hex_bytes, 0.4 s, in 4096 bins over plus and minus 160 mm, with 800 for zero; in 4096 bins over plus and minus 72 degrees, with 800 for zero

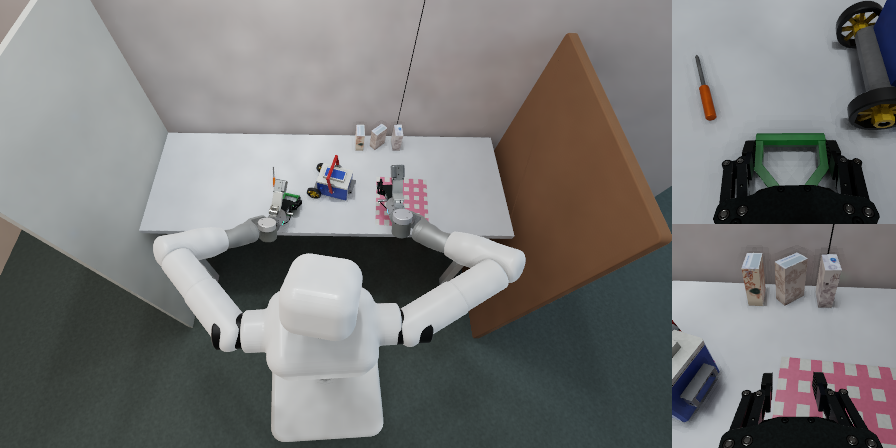R 199 1104 756, -6 42 91, 100 0 6, 38. L -172 1220 755, 20 51 84, 97 0 -24, 64. Camera 1245, 1 89 46, 100 -1 0

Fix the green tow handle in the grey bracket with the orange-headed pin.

8008008008008008007A97B592476767D8048DFAFA
